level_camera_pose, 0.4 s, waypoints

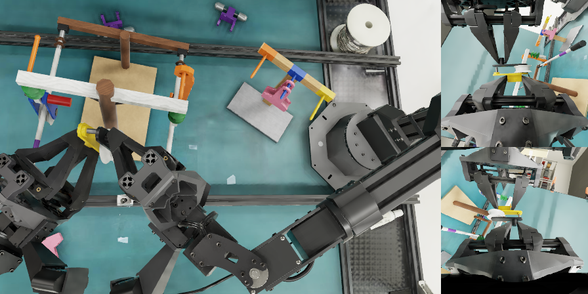R -16 451 103, -69 27 67, -34 -94 2, 12. L -58 497 111, 64 -11 76, 28 96 -9, 35. Camera 758, 22 95 22, 98 -22 0
R496613276431527567466406502012 L485624278564489576528596491035

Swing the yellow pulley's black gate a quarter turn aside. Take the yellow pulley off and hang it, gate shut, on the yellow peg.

R496612276431527567466406504000 L486624278564488576528596491050
